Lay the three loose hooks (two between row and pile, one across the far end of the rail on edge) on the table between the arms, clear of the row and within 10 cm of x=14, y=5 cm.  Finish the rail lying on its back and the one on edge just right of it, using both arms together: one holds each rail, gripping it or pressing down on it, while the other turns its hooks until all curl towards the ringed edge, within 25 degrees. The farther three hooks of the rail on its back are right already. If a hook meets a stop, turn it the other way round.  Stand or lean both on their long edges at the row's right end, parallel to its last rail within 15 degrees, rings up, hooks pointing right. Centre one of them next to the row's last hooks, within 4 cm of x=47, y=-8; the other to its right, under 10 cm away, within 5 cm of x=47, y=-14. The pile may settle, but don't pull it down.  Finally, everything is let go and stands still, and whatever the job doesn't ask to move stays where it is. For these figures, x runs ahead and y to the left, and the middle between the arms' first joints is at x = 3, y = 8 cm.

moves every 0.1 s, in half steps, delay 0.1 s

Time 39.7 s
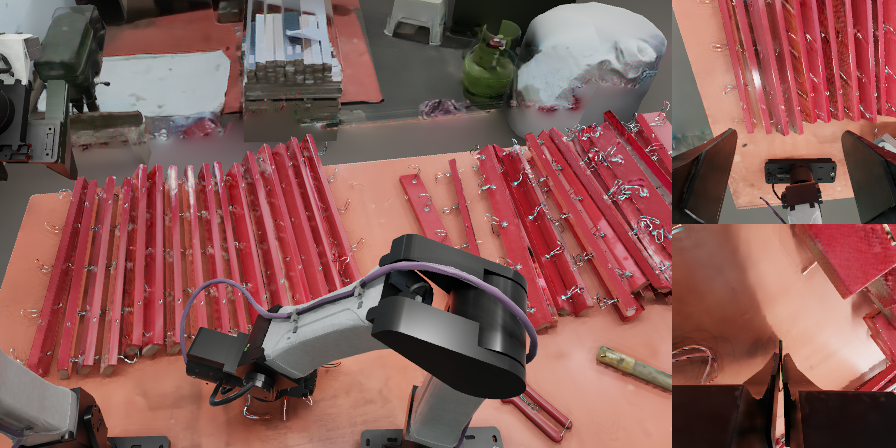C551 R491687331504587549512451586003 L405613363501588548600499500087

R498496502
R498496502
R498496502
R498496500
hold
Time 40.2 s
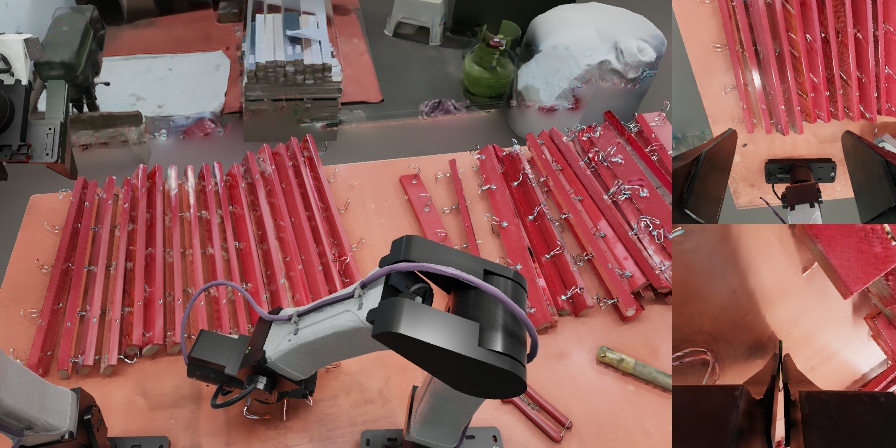C551 R490687332502587550513450586003 L405613363501588548600499500087

hold
hold
hold
R502500500498500500518
R502500500498500500518
R512482503498502496514
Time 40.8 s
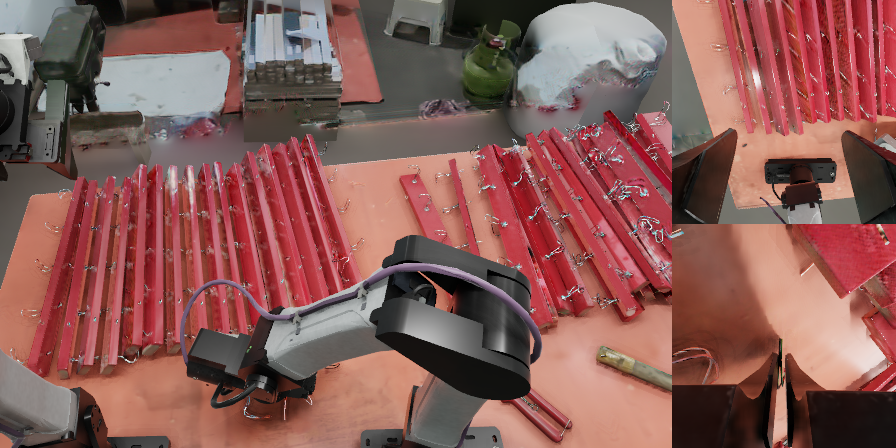C551 R490686332501586550514450586020 L405613363501588548600499500087

R527466505495504494500
R538422518494510497500
R543384530492516501500
R544378554489524511508
R549392569488528517508
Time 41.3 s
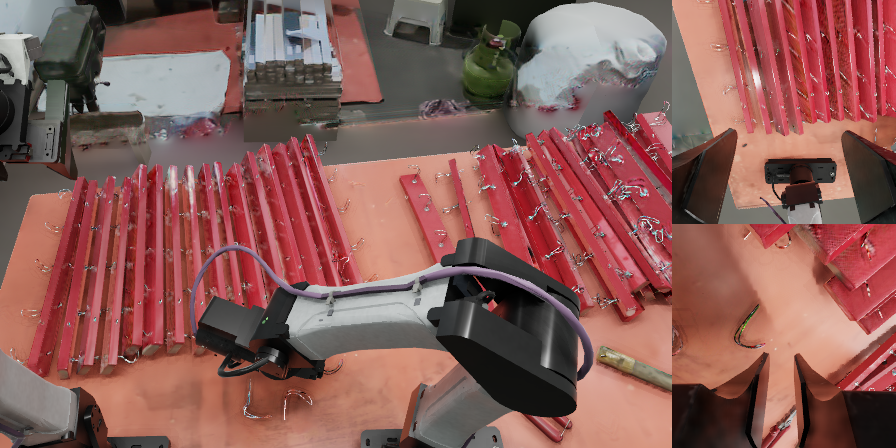C551 R494674336502586551524450583022 L405613363501588548600499500087

R576438589482536518512
R585470602480540522508
R588488611479542528513
R579492620481540534508
R570494631484540538512
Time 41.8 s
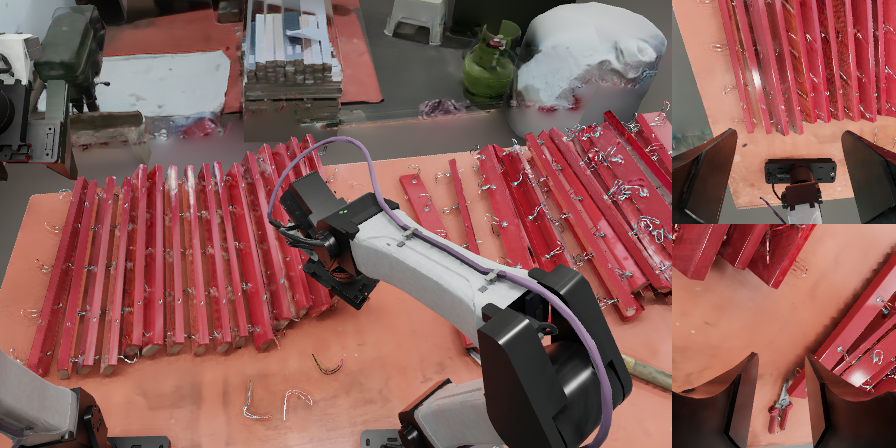C551 R516663356510590543562461568041 L405613363501588548600499500087

R565498640488540539508
R566496646492542541513
R566496650494544543508
R563514640496542541505
R555534621496540539500
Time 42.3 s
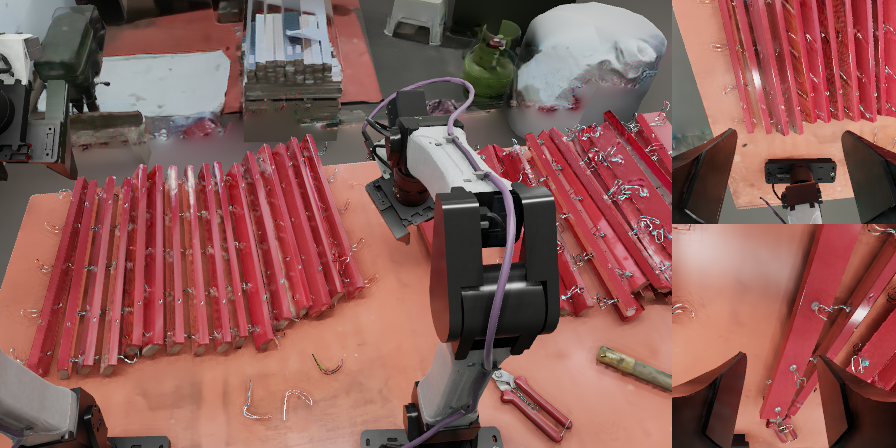C551 R540663387508594534591480536058 L405613363501588548600499500087

R537554587493532533500
R523560570495526529500
R509548551497516524500
R503534544500512520500
R496518539504506516500
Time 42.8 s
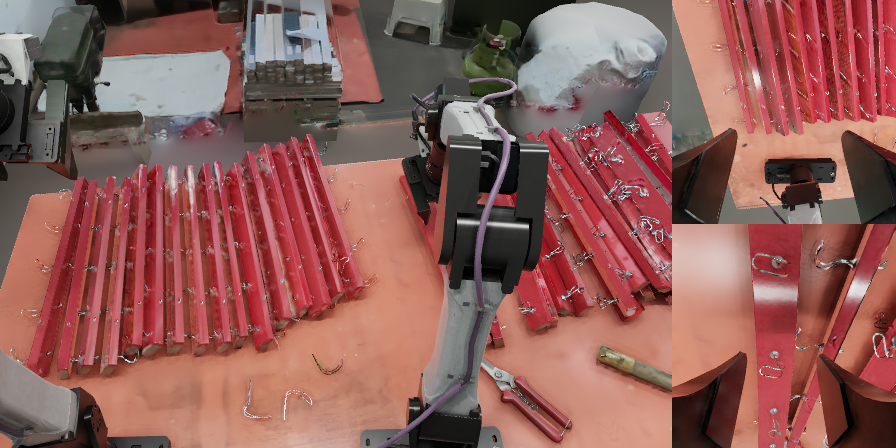C551 R548672396503596527598491520058 L405613363501588548600499500087

R491508533505502514500
R489506529505500512500
R491508529505500512500
R491508527505500512500
R491508529505500512500
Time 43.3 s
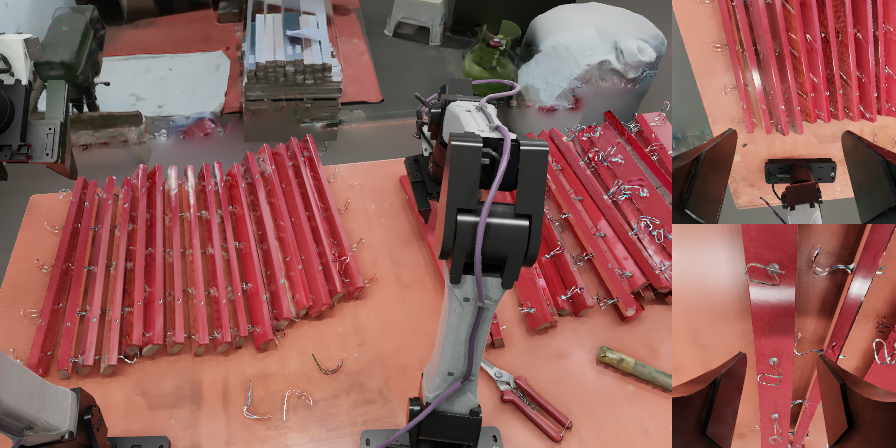C551 R548673397502596527598493518058 L405613363501588548600499500087

R494508523505500510500
R495506515503500506500
R499502506
R498498504
hold
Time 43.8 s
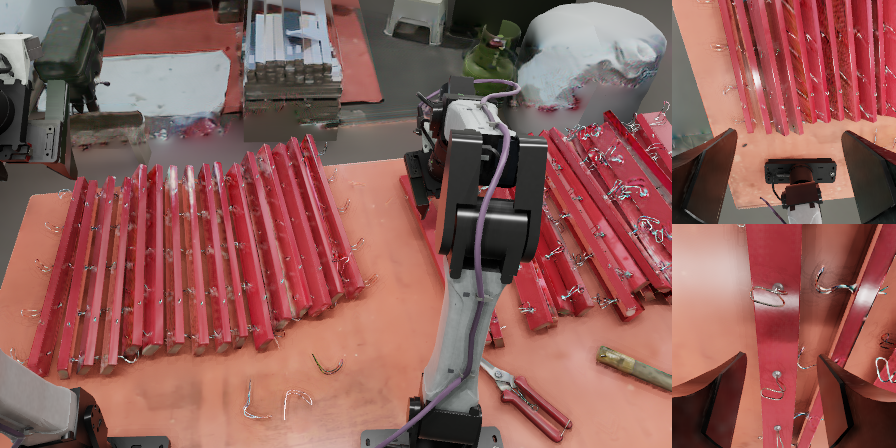C551 R547674401498596529598497518058 L405613363501588548600499500087

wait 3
R502512498
R502522496496500498500
R501542492490500501500
R501558486484500502500
R500564482482500502500
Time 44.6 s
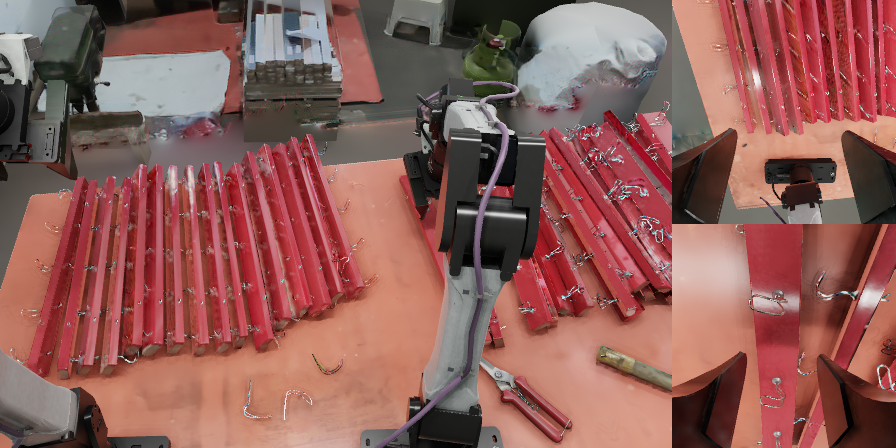C551 R547678401497596526598498518058 L405613363501588548600499500087

R500558480482500502500
R500540484488500501500
R501526486492500499500
R501514490
R501508490
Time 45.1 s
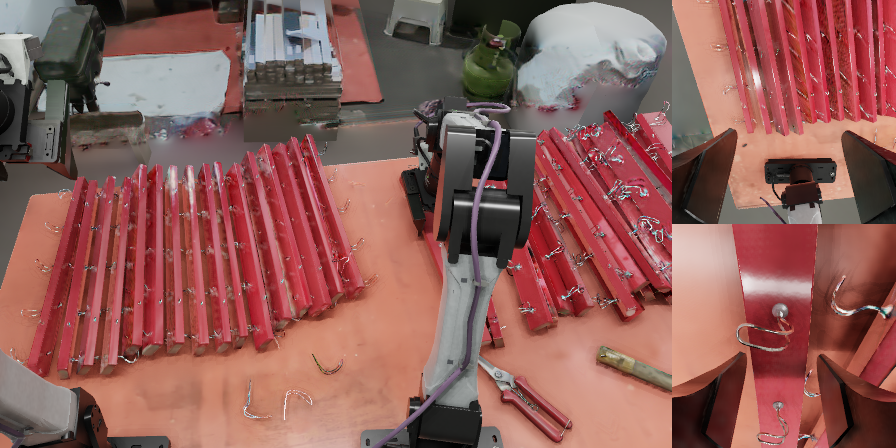C551 R547685400496598520598500518058 L405613363501588548600499500087

R501508488
R501508488
R501508486
R499508486
R501508486
R501508488
R499508488
R499508488
R499506490
R501504494
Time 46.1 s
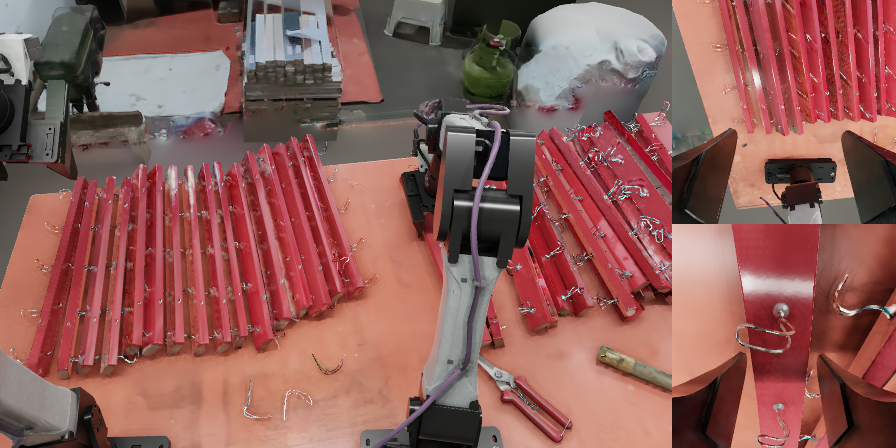C551 R547687398496598518598500518058 L405613363501588548600499500087

R500500498
hold
R500500500498500500460
R502500500498500500460
R502500500500500500460
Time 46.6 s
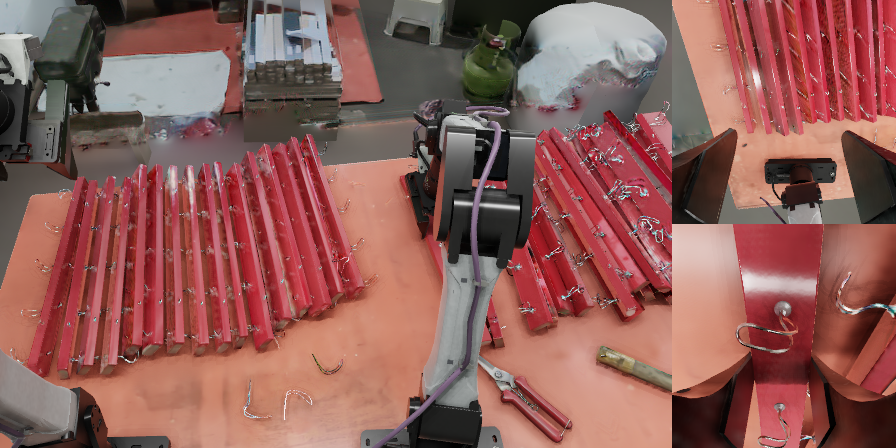C551 R547687398496598518598501518042 L405613363501588548600499500087

R500498502500500500460
R498490504502500500460
R499482506506500499460
R497458510512500499490 L513502509506500497494
R495434515518500498490 L524502518511500493494
R486412516524502503490 L563512526522500484489
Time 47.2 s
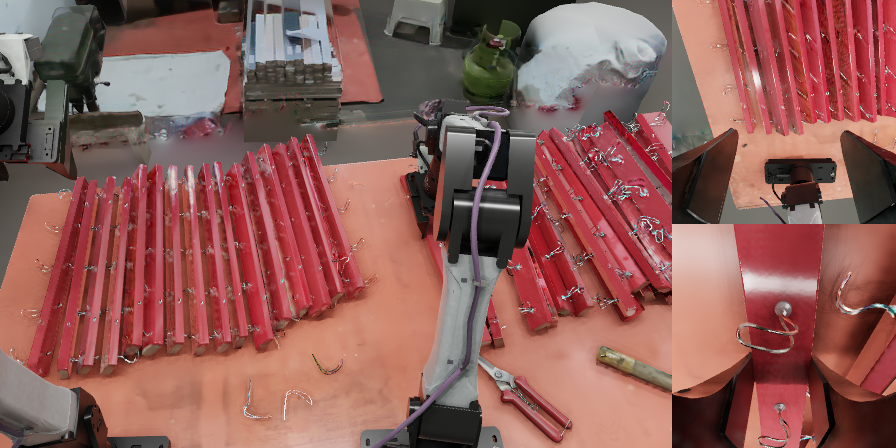C551 R547687398496598518598501518042 L405613364501588548600499500084

R476388519529502507490 L598514530534500474493
R449374515530504519490 L632514532544500463489
R427376510527504531490 L645508541552496454493
R394382501523504550490 L650506549553494450489
R373384495521506564490 L653502554553492446493
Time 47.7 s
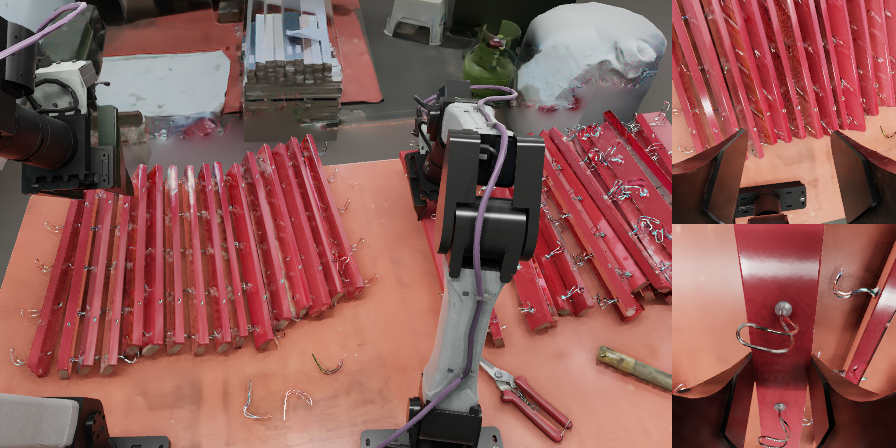C551 R542674400491595529599505514042 L426623364514579559599485496068

R359380495520508574490 L653496556552490444489
R350378492519508581490 L649492557552486442493
R346380486517508585490 L647484557554484440489
R344380488519506586490 L645478557556484438493
R354382491520506580490 L643472555556482436493
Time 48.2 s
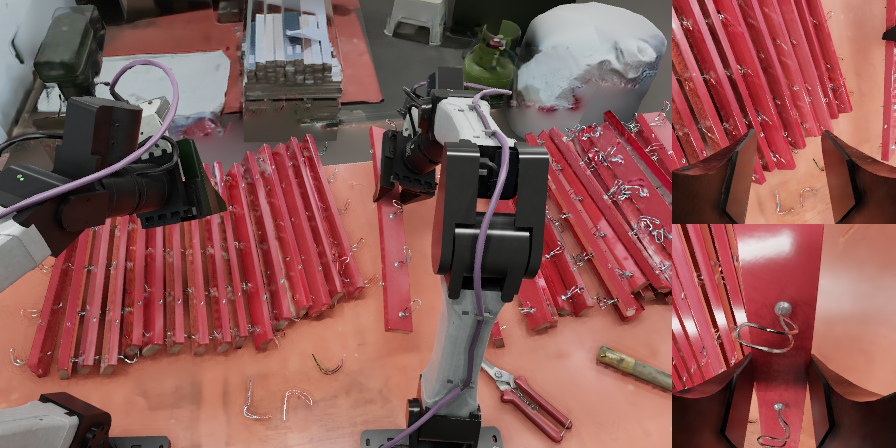C551 R520662398458584535590543507042 L457634367535560572591460488051

R365380496522506576490 L642468551553482434500
R395390499518506560490 L630470549548484439500
R421402498517504548490 L617482544541486445500
R450416503518500534490 L582480536532486456500
R466426504519498524490 L555478526523488465500
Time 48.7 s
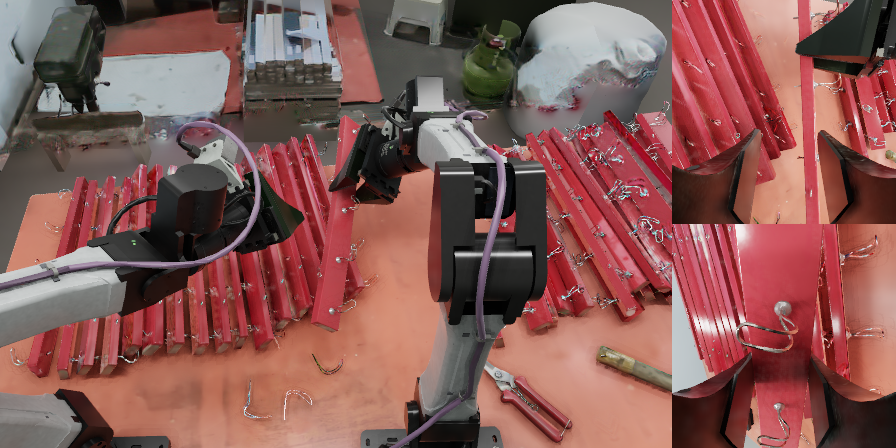C551 R502655395437567540572569499042 L483643371546535582579442480047

R474430503520494518490 L527464523519490474500
R476434501520494514490 L512464519514492480500
R478436498520492514490 L505472512510494485500
R478438498519492512490 L505482508507494489500
R480444498519492510490 L505486506507496491500
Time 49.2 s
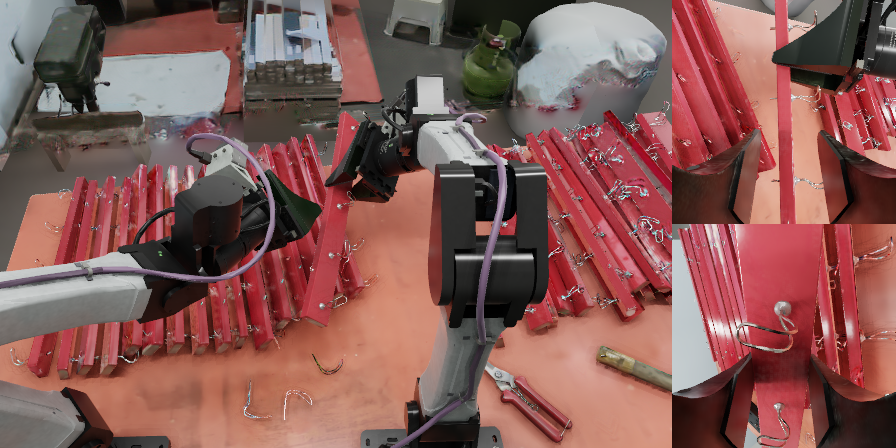C551 R501652395434563542569573499042 L488641373546525585574437479047

R486460499513494507490 L504490504505496491500
R492482501507496505490 L502494504503498494500
L502496502
R502504502
R502508502
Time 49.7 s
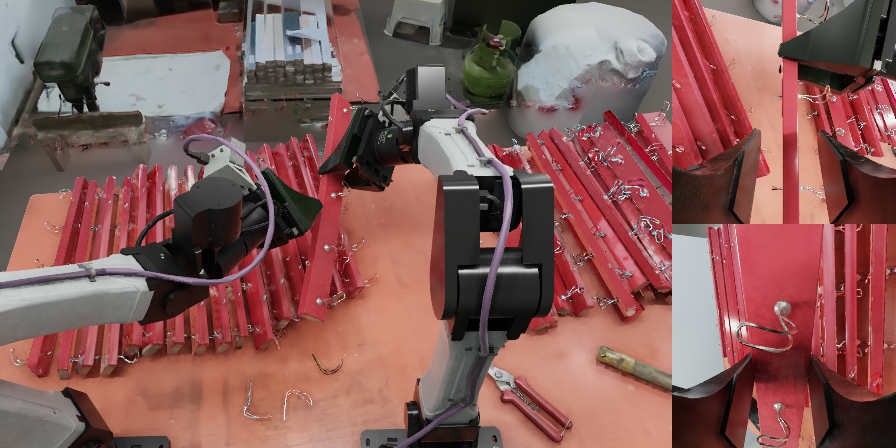C551 R498645395430556544565576507042 L489639374545521587572434478047

R504508502
R504508502
R504508502
R504508502
R502508502
R502508500
R502508502
R502506502
R502504502
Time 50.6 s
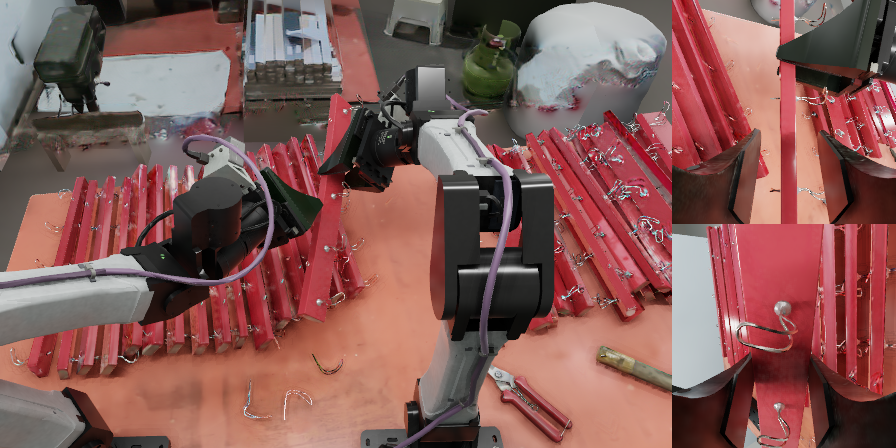C551 R498645395430556544565576507042 L489639374545521587572434478047

R502504502
R502504502 L508508503498502500500
L515512505496504498500
L527524511494504501500
L538522516494506501500
L544514521496506500500
L547498523500506498500
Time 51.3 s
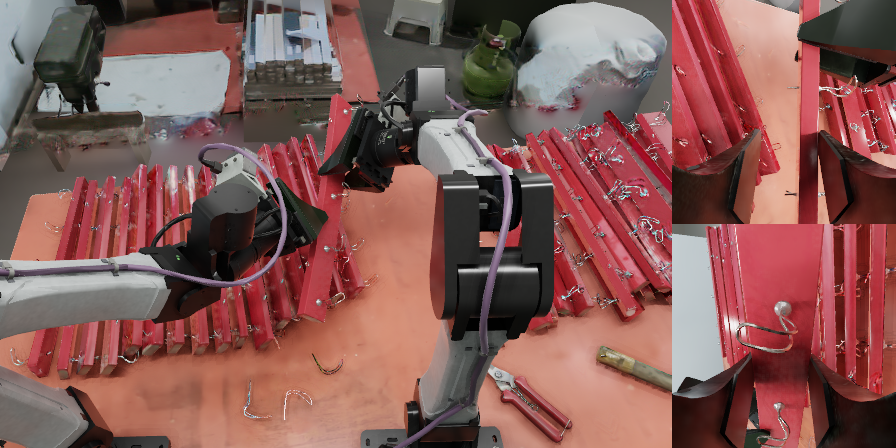C551 R498646395430557544565575507042 L491648375545529585575436482047

L538486520502504498500
L532478517504504496500
L524470514505504493500
L517468512505502493500
L515466510505502493500
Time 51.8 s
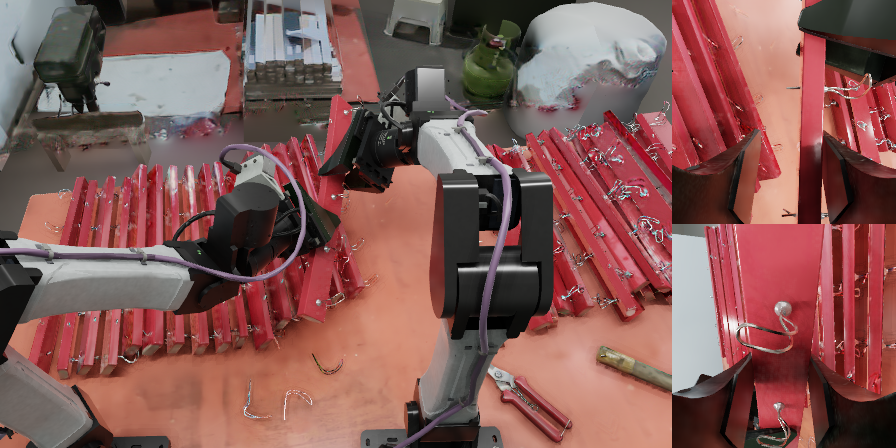C551 R498646395430557544565575507042 L495652377545532583576438483047

L515466510505502493500
L515466510505502493500
L515466510505502493500
L513472509506502495500
L506486503
L504496502
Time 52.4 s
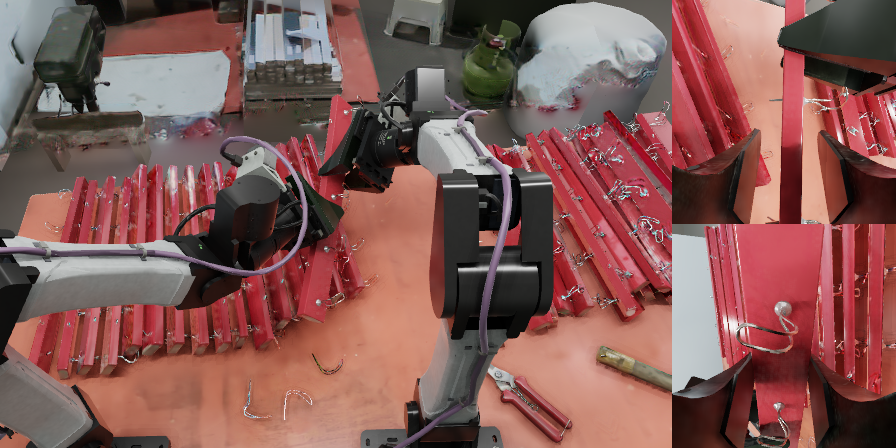C551 R498646395430557544565575507042 L497648378546529584575436481047

hold
hold
hold
hold
hold
L502498500502502500460
